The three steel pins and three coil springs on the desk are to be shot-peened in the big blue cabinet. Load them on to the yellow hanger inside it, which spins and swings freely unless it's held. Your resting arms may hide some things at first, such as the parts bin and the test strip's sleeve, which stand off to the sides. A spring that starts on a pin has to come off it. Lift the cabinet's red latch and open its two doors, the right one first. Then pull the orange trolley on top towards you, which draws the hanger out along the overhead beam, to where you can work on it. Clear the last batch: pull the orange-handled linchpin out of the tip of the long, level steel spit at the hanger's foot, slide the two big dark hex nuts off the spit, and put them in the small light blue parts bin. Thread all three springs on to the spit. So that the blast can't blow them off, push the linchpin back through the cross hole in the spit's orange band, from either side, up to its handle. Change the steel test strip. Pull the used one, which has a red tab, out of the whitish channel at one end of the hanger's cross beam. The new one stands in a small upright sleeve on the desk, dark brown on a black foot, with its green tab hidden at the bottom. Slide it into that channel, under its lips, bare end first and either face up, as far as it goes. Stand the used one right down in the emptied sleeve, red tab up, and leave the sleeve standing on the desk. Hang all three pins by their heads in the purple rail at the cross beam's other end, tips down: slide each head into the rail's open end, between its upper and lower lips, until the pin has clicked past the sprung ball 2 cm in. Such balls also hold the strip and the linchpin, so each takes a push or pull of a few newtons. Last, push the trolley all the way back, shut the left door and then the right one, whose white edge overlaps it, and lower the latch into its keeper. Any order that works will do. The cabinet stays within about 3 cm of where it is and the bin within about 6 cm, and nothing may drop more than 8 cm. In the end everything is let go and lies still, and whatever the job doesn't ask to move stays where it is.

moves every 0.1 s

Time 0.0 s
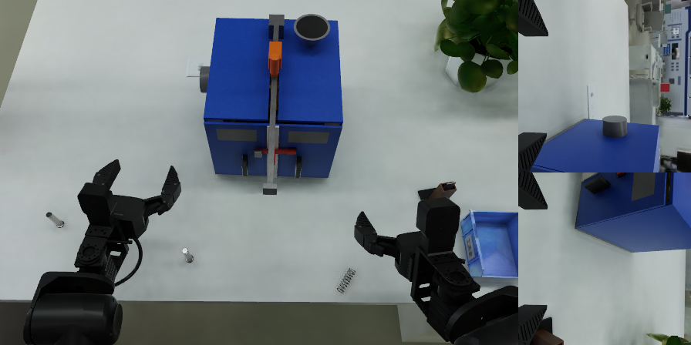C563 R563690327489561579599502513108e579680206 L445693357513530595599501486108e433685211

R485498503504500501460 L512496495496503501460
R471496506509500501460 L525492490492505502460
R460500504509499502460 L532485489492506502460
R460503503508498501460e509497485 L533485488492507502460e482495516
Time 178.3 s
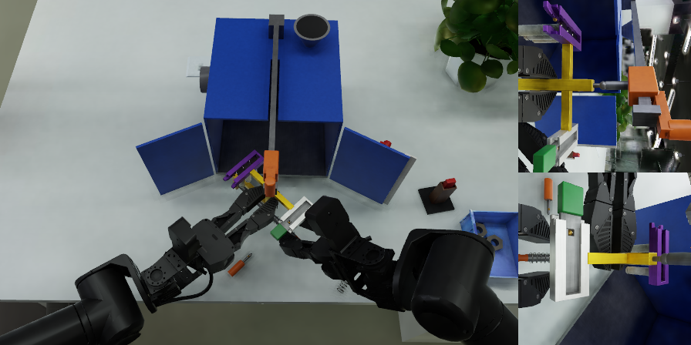C563 R517698319452570552573498569036e606662232 L508683332572506569569502428014e396655242

R518494482
R535499487498500505500
R551503492496500511500e556459457
R566510495498499509500e558447452
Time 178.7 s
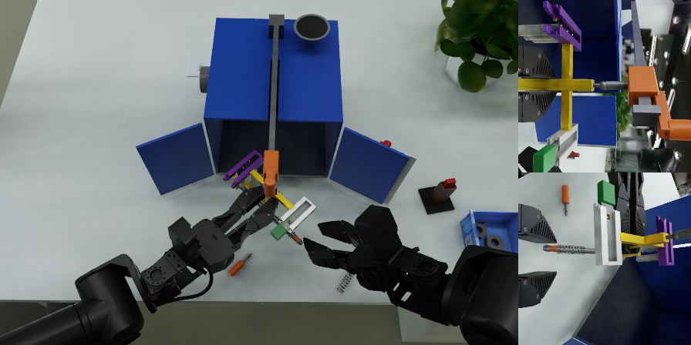C563 R528696315445566550572507569036e618655222 L508683332572506569569502428014e396655242

R566513492500497507500
R565515490502494504500
R564515490503491502500
R564515490503487498500
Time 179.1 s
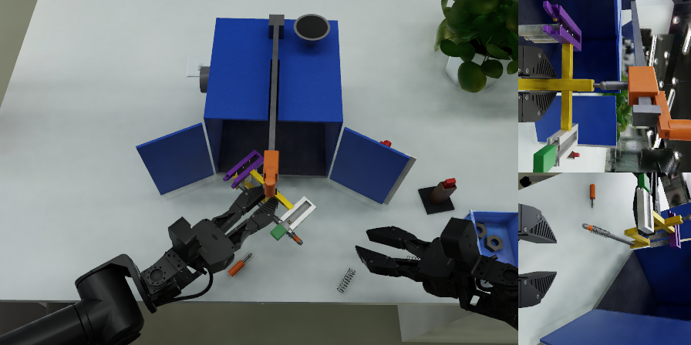C563 R554699311432558545561509579036e633633207 L508683332572506569569502428014e396655242

R565515491504485496500
R564513493504481493500
R564513493502479490500
R563509496500476487500
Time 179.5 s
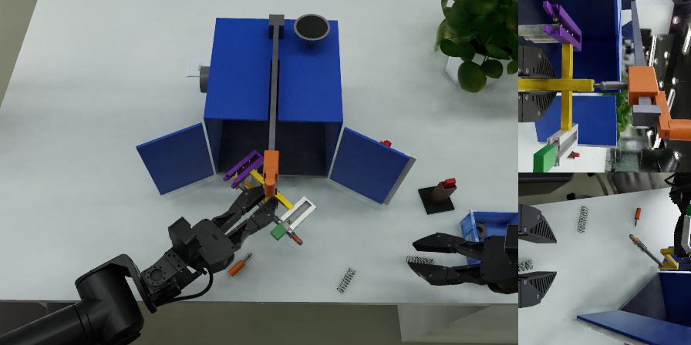C563 R579704305428564525534502594036e635627208 L508683332572506569569502428014e396655242

R562507497499473485500
R537501505500485491500
R509496510502498498500
R499499502
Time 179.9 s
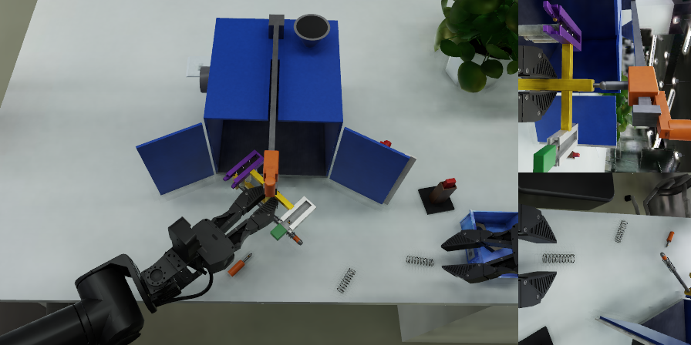C563 R591705305432572512517499599036e634630214 L508683332572506569569502428014e396655242

hold
hold
hold
R493506501
R487512502
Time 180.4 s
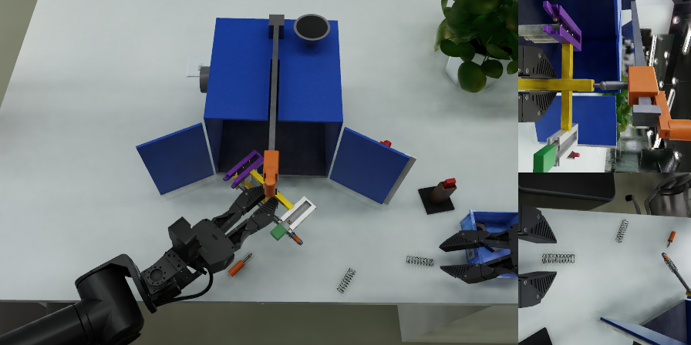C563 R590707305432572512516499599037e633632214 L508683332572506569569502428014e396655242

R484514502
R486512502500499501500
R489509502
R494505502
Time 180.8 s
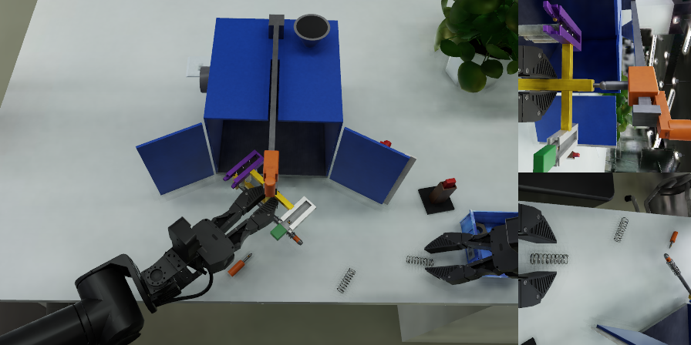C563 R585711306431572511515499599037e631637215 L508683332572506569569502428014e396655242

R496504502
R496506501
R495507501
R495506501
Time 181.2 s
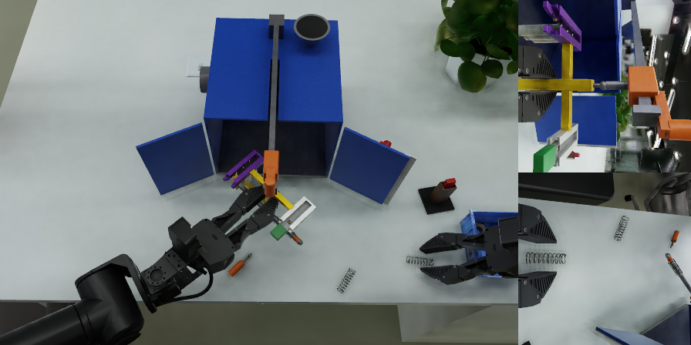C563 R584713307431572511515499599037e630638216 L508683332572506569569502428014e396655242

R495505501
R495505501
R496503501
R498501501
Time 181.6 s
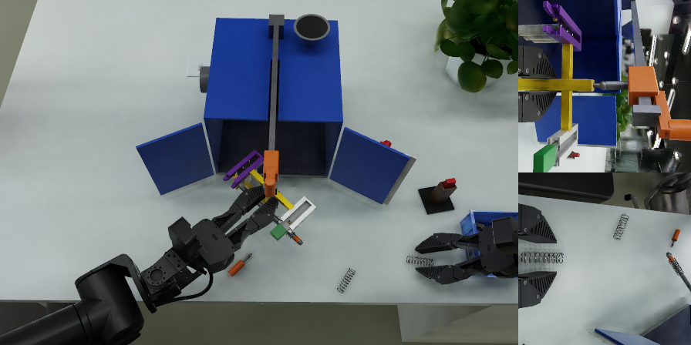C563 R582714307431572511515499599037e629640216 L508683332572506569569502428014e396655242

R500501500499500500464
R500501500499500500464
R500501499500500500474
R500502499500500500487
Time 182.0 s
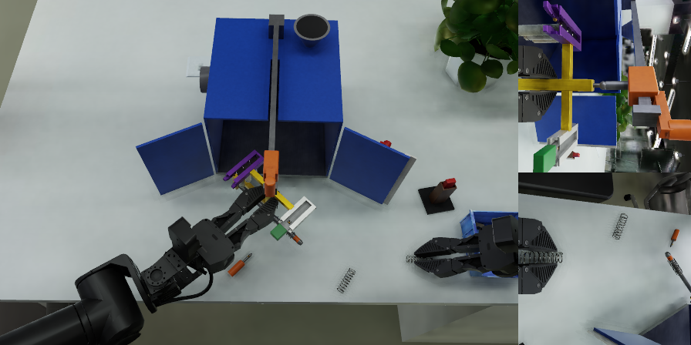C563 R582714307431572511515499599015e629640216 L508683332572506569569502428014e396655242

R500502499499500500487
R501502499499500500487
R501502499
R501502499
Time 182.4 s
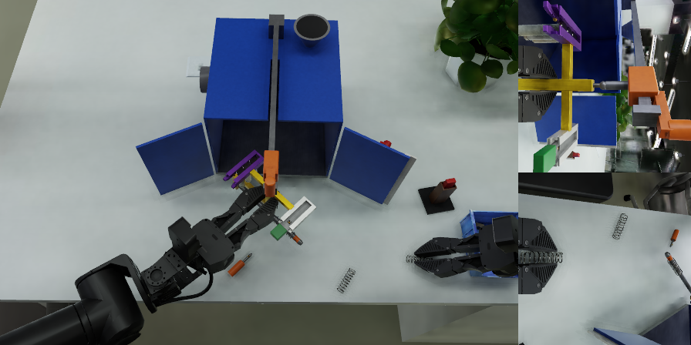C563 R582714307431571511515500599015e629639216 L508683332572506569569502428014e396655242

R500502499
R500502499
R500502499
R500502499
R500502499
R500501499
R501501499
R489487499500501499490
R477473500500502499490
R459471500501504500490
R449479500501508500490
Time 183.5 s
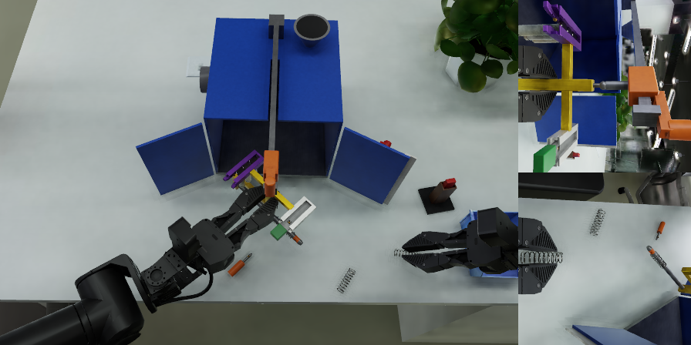C563 R571707309433572516523500597015e632635215 L508683332572506569569502428014e396655242

R442486494501511501490
R442487493501515501490
R442490488501519500490
R441491486502522501490
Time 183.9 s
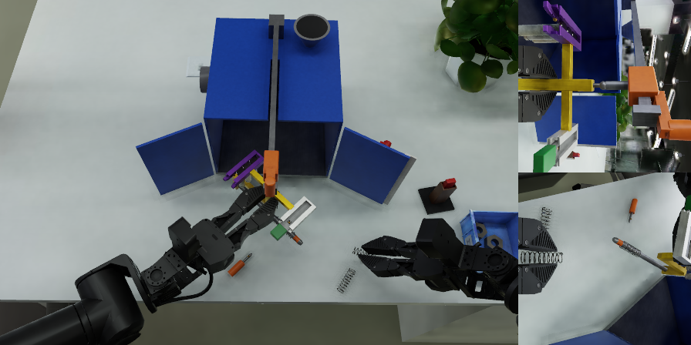C563 R550704307441573535549498587015e630638213 L508683332572506569569502428014e396655242

R441493485501524502490
R443494486501525502490
R451494499502515502490e459552509
R460496511501506503490e467533520
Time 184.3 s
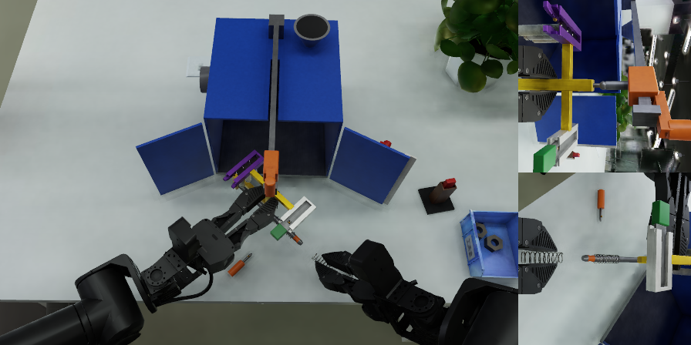C563 R531705305453572551572498570015e617658212 L508683332572506569569502428014e396655242

R482498514
R492497505
R499498502
R500498501
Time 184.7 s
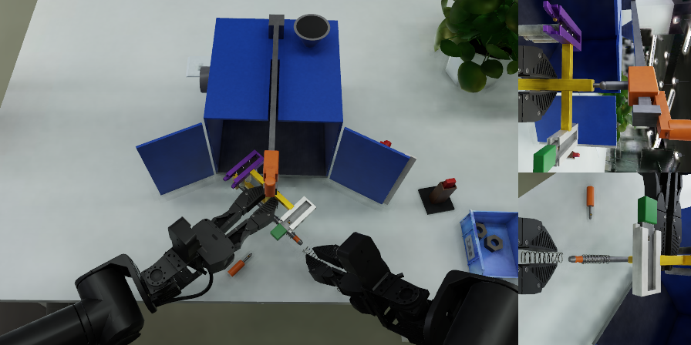C563 R528704307453572551573499569015e613661216 L508683332572506569569502428014e396655242

R500498501
R500498501
R500498501
R500498501
R500498501
R500498501
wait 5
R499500503
R497499505501500500490
R497501504
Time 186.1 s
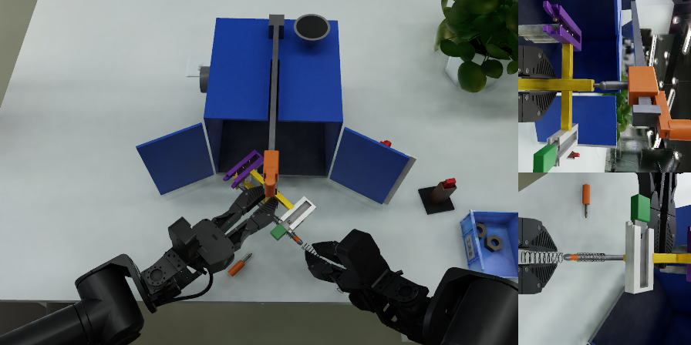C563 R527703309453571552573498569015e613662217 L508683332572506569569502428014e396655242

R496502503
R495502505
R495502504
R495502504
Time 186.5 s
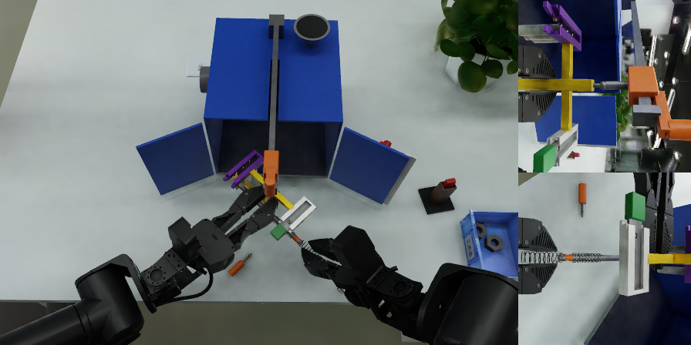C563 R526704310453571552573498569015e611663219 L508683332572506569569502428014e396655242

R495501505
R496501504
R496501504
R495501505
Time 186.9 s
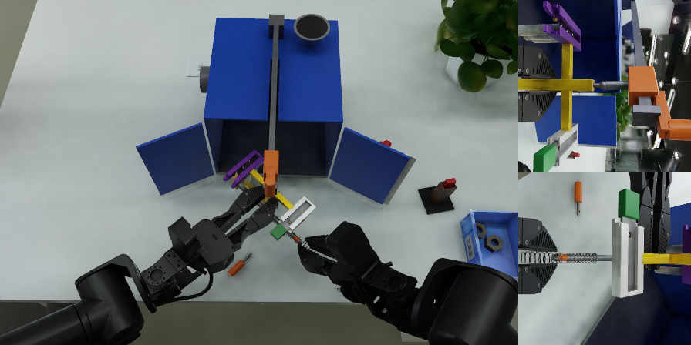C563 R524704312453571552573498569015e609664221 L508683332572506569569502428014e396655242

R495501505
R495501505
R495501505
R495501504
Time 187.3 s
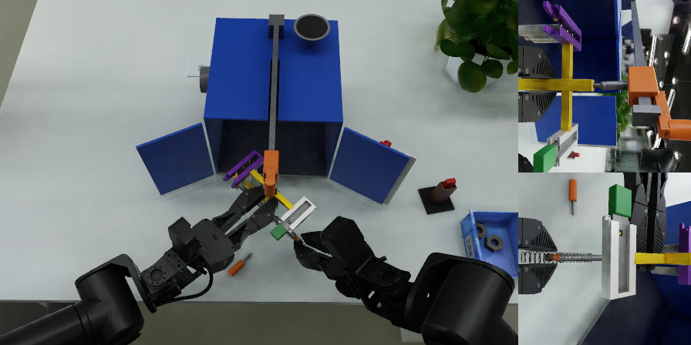C563 R522704314453571552573498569015e607665223 L508683332572506569569502428014e396655242

R495501504
R495501505
R496501505
R495501504
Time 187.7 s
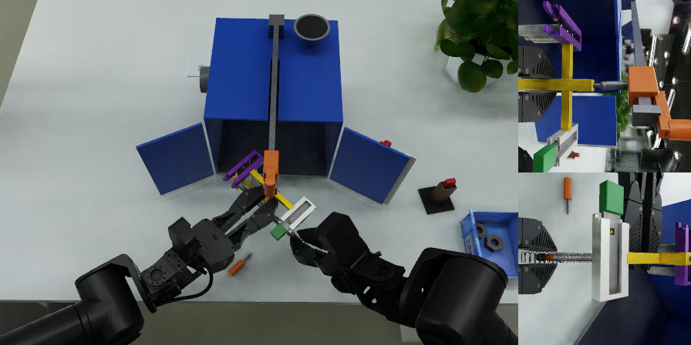C563 R521704316453571552573498569015e606665225 L508683332572506569569502428014e396655242

R495501505
R495501504
R495501504
R495501505e499498507
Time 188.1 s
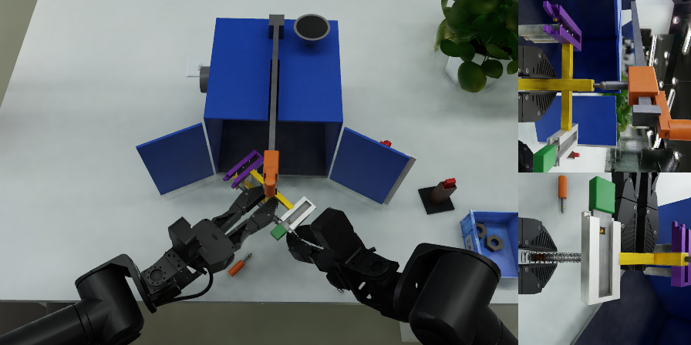C563 R519704318453571552573498569015e604666227 L508683332572506569569502428014e396655242

R495501505e500497507
R496501505
R495501505
R495501504
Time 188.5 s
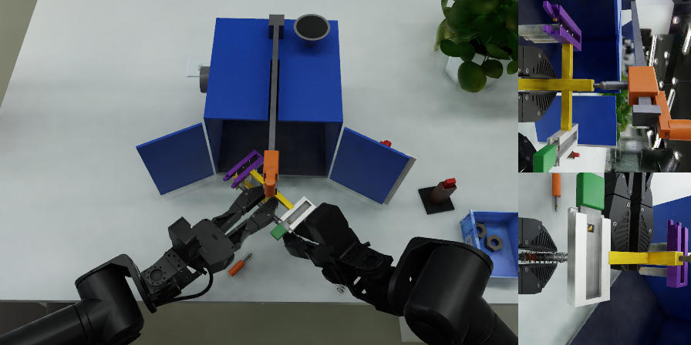C563 R517704320453571552573498569015e603665230 L508683332572506569569502428014e396655242

R495501504
R495501505
R495501504
R495501504
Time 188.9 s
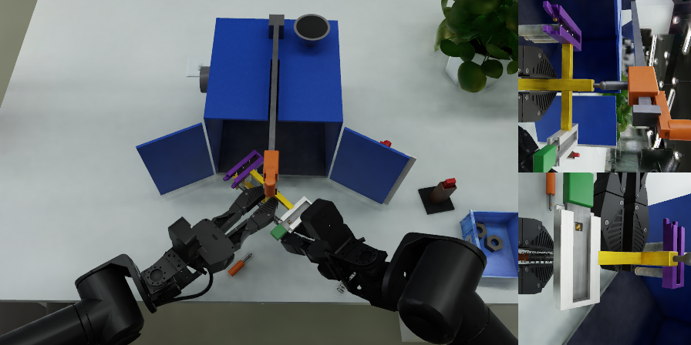C563 R515704321453571552573498569015e601666232 L508683332572506569569502428014e396655242

R495501505
R496501504
R497501502
Re503497502
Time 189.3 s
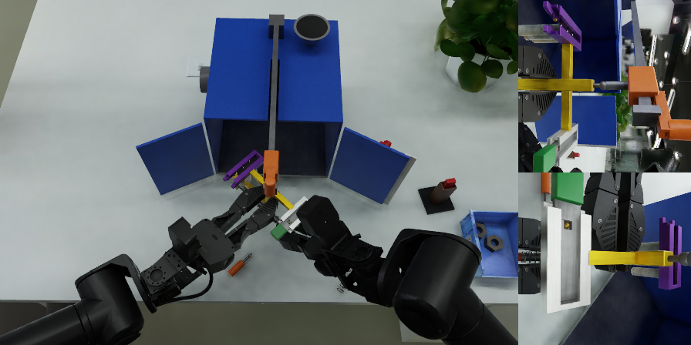C563 R514703323453571552573498569015e600666233 L508683332572506569569502428014e396655242

R499501500500500500523e504497501
R500501500500500500523
R500501500500500500519
R500502499500500500508
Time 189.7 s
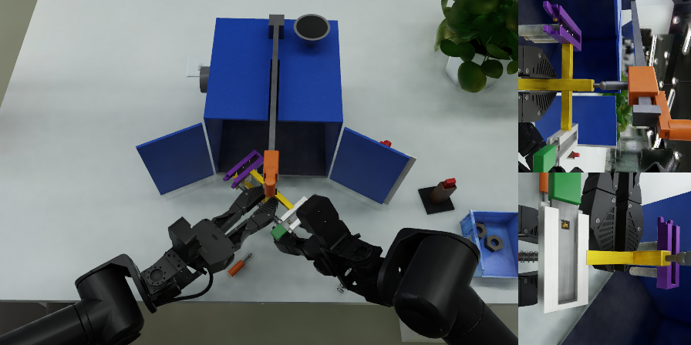C563 R514703323453570553573498568035e601665234 L508683332572506569569502428014e396655242

R500502499
R500503498
R500503498
R500502499
R500502499
R500502499
R500499498
R500496498
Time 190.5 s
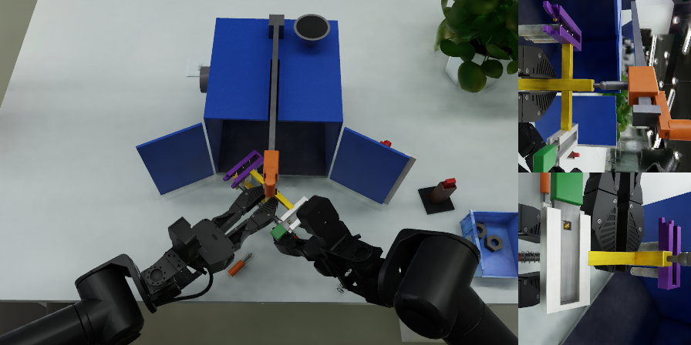C563 R514703323453571552573498568036e601665234 L508683332572506569569502428014e396655242

R500495499
R500494500
R500494500
R500495500
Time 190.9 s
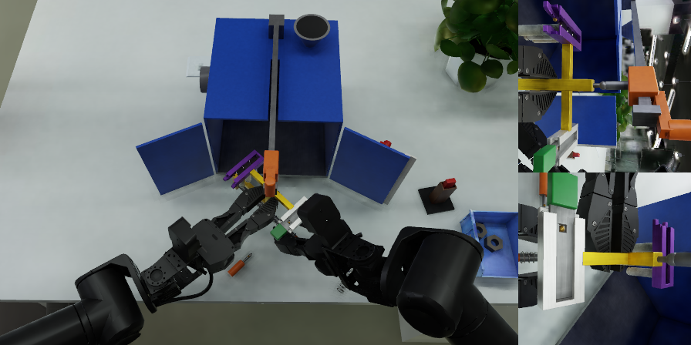C563 R514701322453571553573498568036e601665234 L508683332572506569569502428014e396655242

R500494500e504495504
R500494499e505494505
R501496500
hold
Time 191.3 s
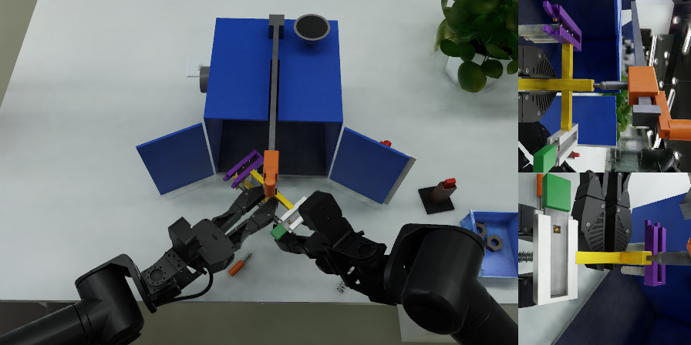C563 R514699323453570553573498568036e602664235 L508683332572506569569502428014e396655242

hold
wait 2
R507499492
R514497485
R519496483
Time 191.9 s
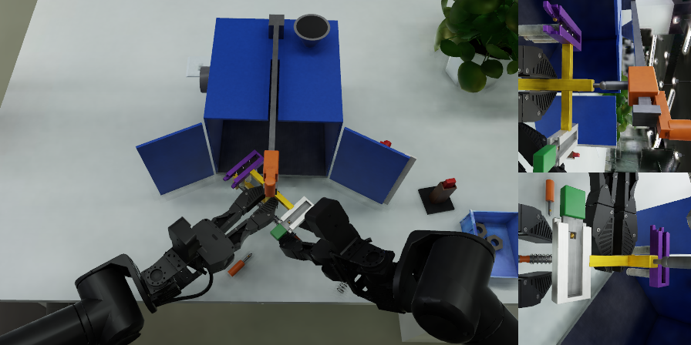C563 R517698318452571552573498569036e604664232 L508683332572506569569502428014e396655242

R519496483
R524499484503515500500e508507466
R529501483506530501500e491523448
R524507474504533503500
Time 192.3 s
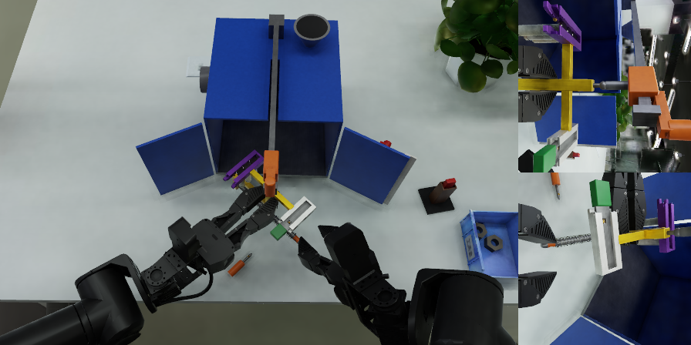C563 R528696313470566569589493545036e605667217 L508683332572506569569502428014e396655242

R522509474504533504500
R520510475505534503500
R517514472504534503500
R511517472504533504500
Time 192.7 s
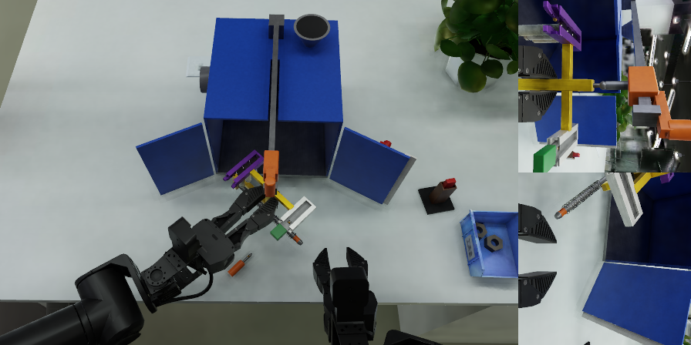C563 R539698305508558581600494495036e590676196 L508683332572506569569502428014e396655242

R511519473504533503500
R509522473504533503500
R508522475505533503500
R501517484502518502500
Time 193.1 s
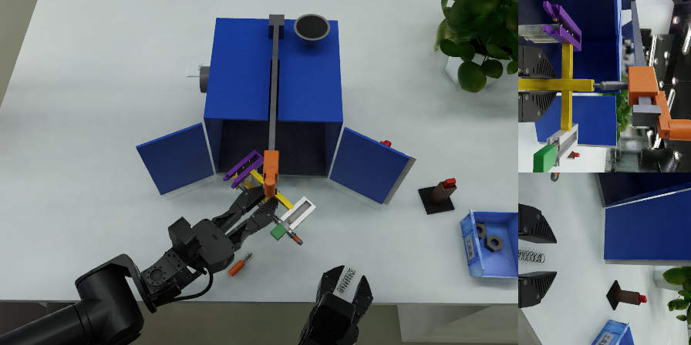C563 R545704296542552574587499451036e573679186 L508683332572506569569502428014e396655242

R495510493499504501500
R499502499
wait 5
R501507501500502500500
R502513502
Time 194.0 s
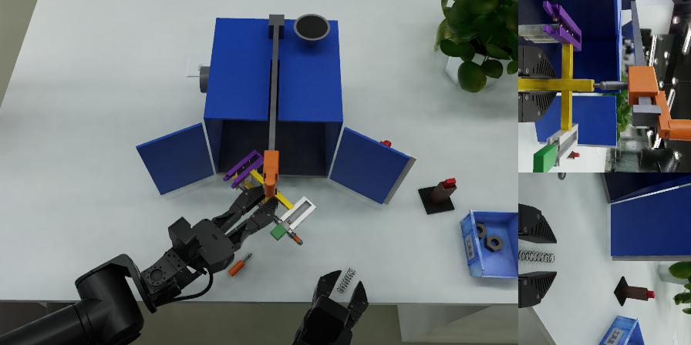C563 R544707296544553573585499448036e570679185 L508683332572506569569502428014e396655242

R502514503499502500500
R502507503
R502505503500502500500
R502507502
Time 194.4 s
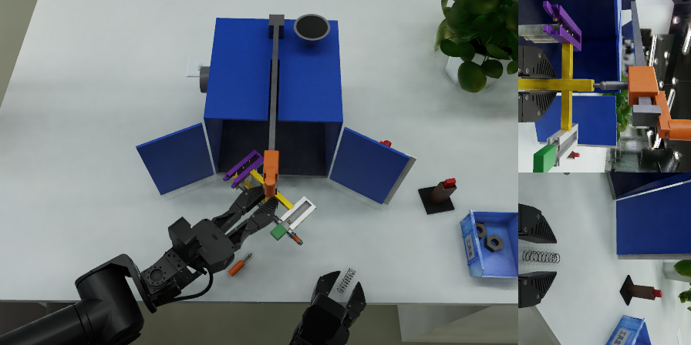C563 R544711296546553571584499446036e569679186 L508683332572506569569502428014e396655242

R502508502500502500500
R502507503
R502507503e503501507
R503506503500501500500e504501507
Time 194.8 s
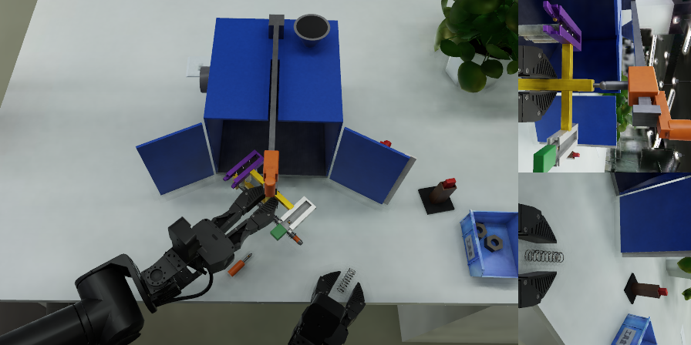C563 R545714297547553570583499444037e568680187 L508683332572506569569502428014e396655242

R501503502
hold
R500501500500500500464
R500501500500500500464
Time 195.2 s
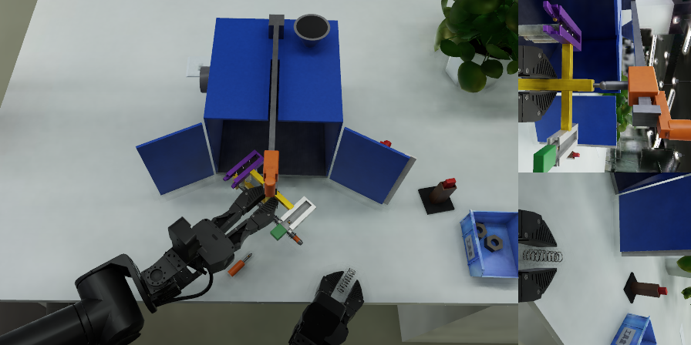C563 R546714297548553570583499444021e569680187 L508683332572506569569502428014e396655242

R499501500500500500474
R499502499500500500487
R499502499499500500487
R499502500499500500487
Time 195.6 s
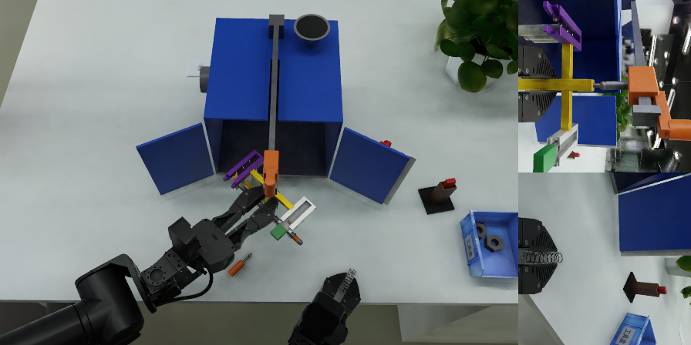C563 R545714297548553570583499444015e569680187 L508683332572506569569502428014e396655242

hold
hold
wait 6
R500485500500494500490
R499469501500489500490
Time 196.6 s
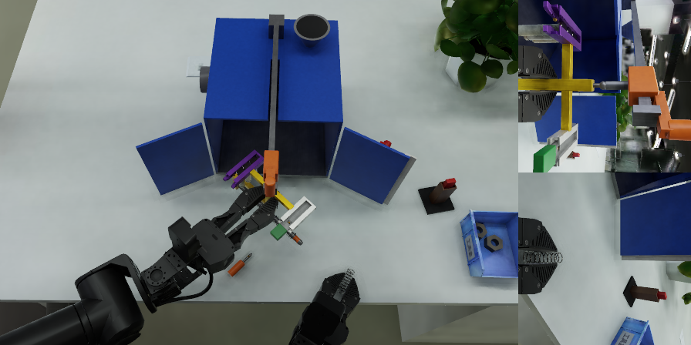C563 R545711297544554572586499449015e573679187 L508683332572506569569502428014e396655242

R499469504501479500490
R498480506501470501490
R501487505501467499490
R500487505502467498490
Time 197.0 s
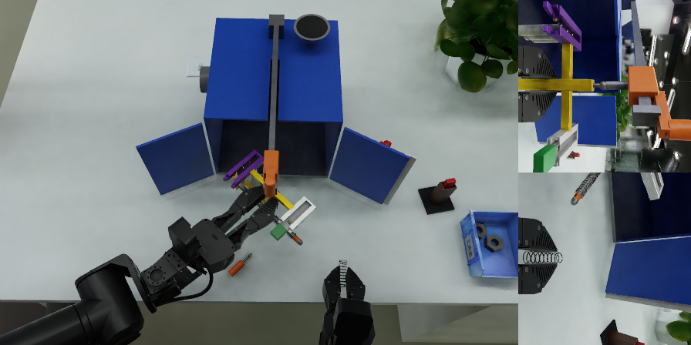C563 R541704299509554584599501489015e596671188 L508683332572506569569502428014e396655242

R497490505502467498490
R496492505502466499490
R494494505502466499490
R494496505502467498490
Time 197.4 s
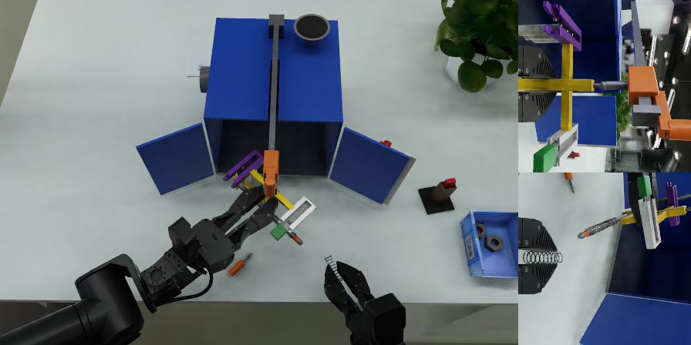C563 R536702300466553578592501539015e621653195 L508683332572506569569502428014e396655242

R491500507501469498490
R490501509502471498490
R487501517502482498490
R485504522501492498490
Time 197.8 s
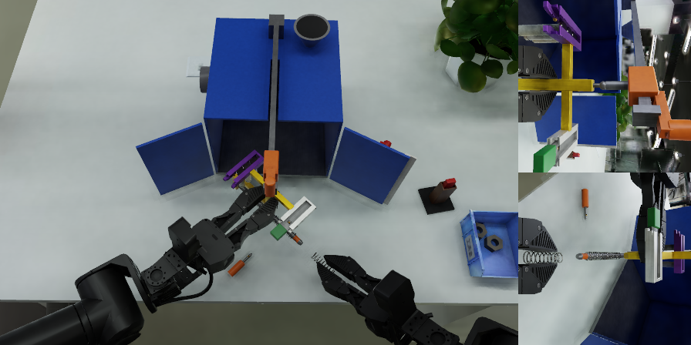C563 R531704304444554563574499567015e627645204 L508683332572506569569502428014e396655242

R485500514501497501490
R494497507
R498498501
R499498500
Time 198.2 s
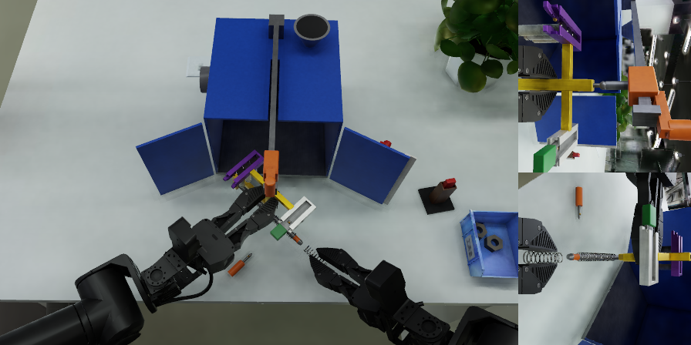C563 R529704307443553563573499568015e625649206 L508683332572506569569502428014e396655242

R499498500
hold
R499498499
R499499499
R499499500
R499498500
R499498500
R499498500
R499498500
R499498500
R499498500
R499498500
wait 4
R498499502
R496498504501499499490
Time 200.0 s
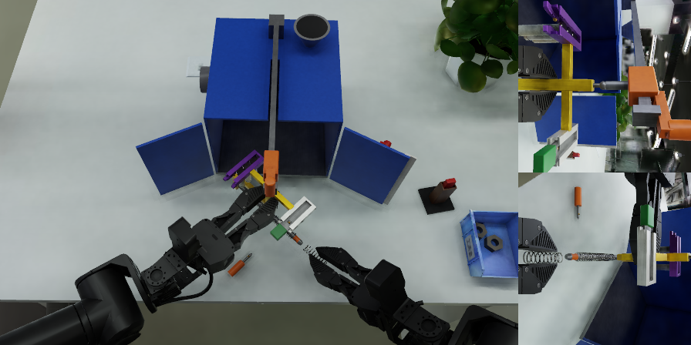C563 R529704308442552563573498568015e625649206 L508683332572506569569502428014e396655242

R496498504
R495499504
R495501504
R495502504
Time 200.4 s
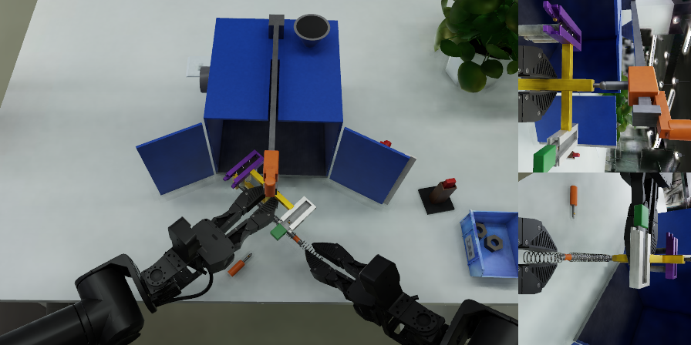C563 R527703309442552563572498569015e623651208 L508683332572506569569502428014e396655242

R495501504
R495501505
R496501505
R496500505
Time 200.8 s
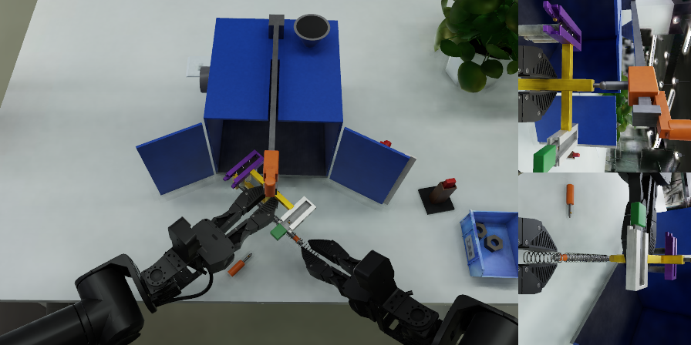C563 R525703311442552562572498569015e622653209 L508683332572506569569502428014e396655242

R495500506
R495500505
R495501505
R495501506
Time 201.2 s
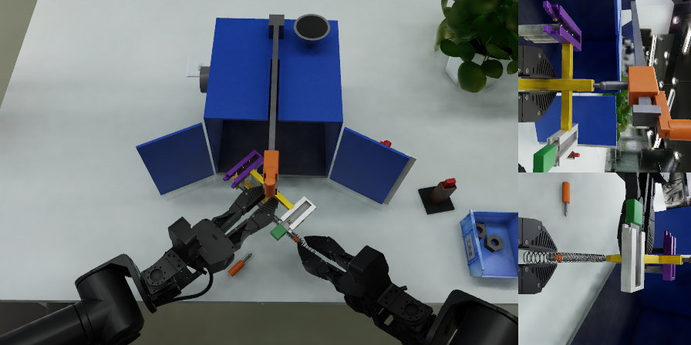C563 R523703313442552562572498569015e620655211 L508683332572506569569502428014e396655242

R496501505
R496500505
R495500505
R495500505
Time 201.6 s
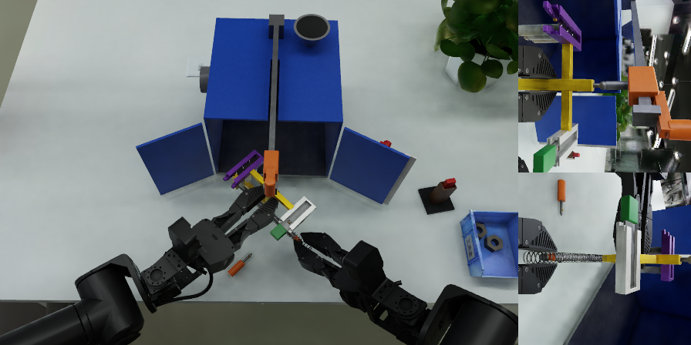C563 R522703315442553562572498569015e618657213 L508683332572506569569502428014e396655242

R495501505
R495501506
R496501505
R496500505
